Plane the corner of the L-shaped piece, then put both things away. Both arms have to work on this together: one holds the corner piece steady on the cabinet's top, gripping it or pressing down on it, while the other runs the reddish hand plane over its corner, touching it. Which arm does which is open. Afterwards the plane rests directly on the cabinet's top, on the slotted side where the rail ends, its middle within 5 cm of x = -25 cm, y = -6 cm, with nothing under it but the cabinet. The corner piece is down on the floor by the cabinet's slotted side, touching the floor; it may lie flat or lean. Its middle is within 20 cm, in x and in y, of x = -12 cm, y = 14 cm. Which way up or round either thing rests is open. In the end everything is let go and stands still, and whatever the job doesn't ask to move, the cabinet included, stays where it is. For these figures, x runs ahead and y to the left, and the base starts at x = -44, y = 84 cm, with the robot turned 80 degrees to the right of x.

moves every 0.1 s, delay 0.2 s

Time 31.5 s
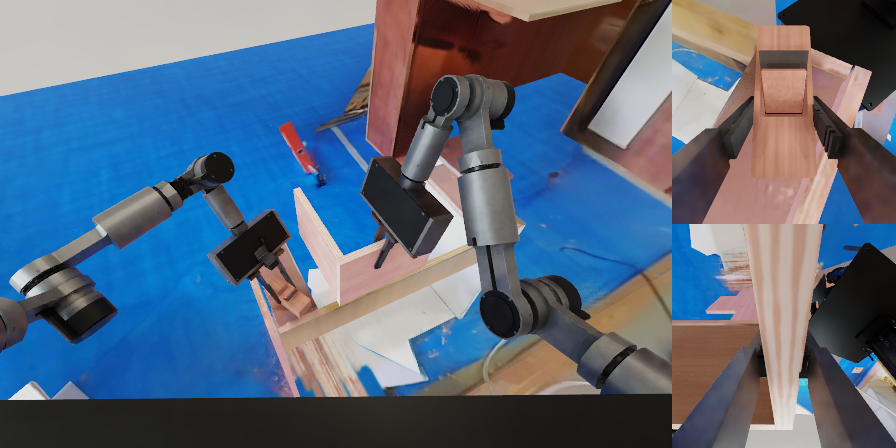C549 R516627337478597487544499410015e554594296 L470664340545582464438500422040e401594308 E500548

L500502500
L500503500
L500504500
L501503500
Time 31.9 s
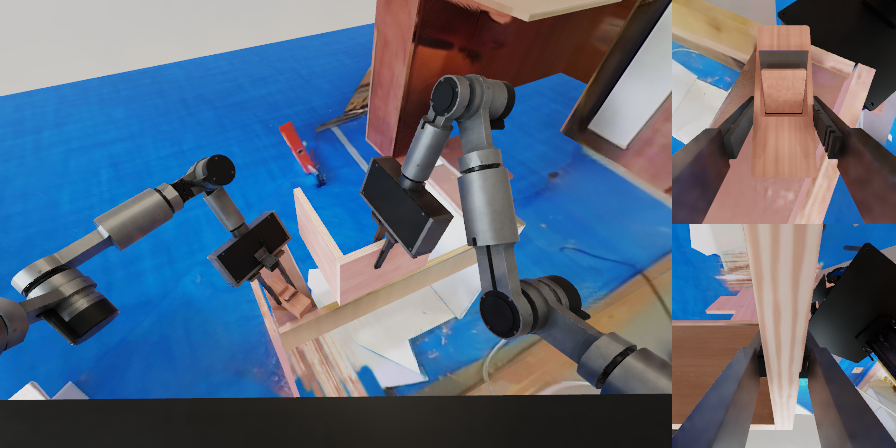C549 R516627337478597487544499410015e554594296 L470665340546582464438500422040e402594308 E500548

L500500500
hold
L500500500
L500499500
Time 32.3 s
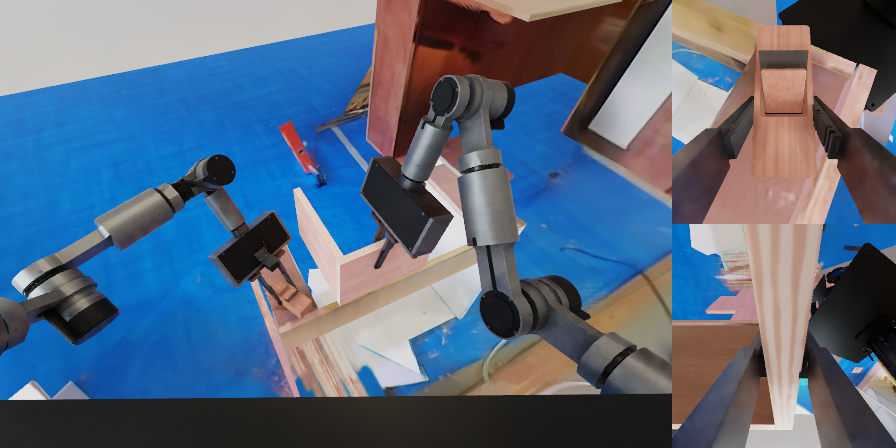C549 R516627337478597487544499410015e554594296 L470665340546581464438501422040e402594308 E500548

hold
L499500500500500500520
L500500500500500500520
L500500500500500500517
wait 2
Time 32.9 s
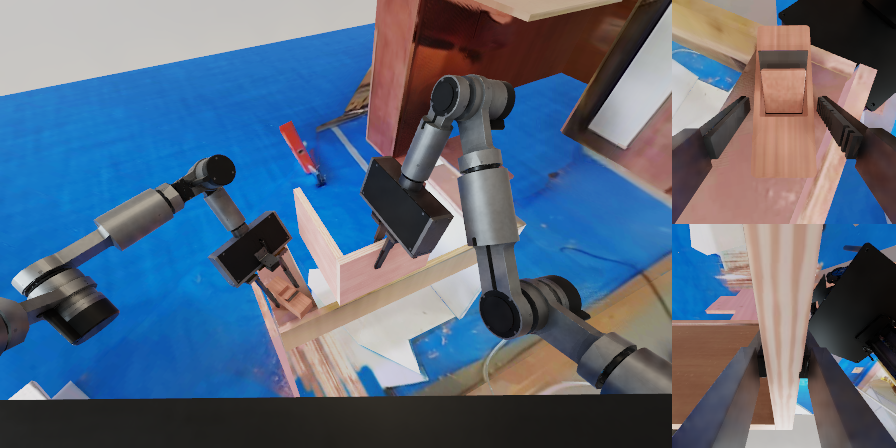C549 R516627337478597487544499410015e554594296 L470665340546581464438501422057e402594308 E500548

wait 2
L500476500
L500453500
L498447499501506501500
L496447496502513502500
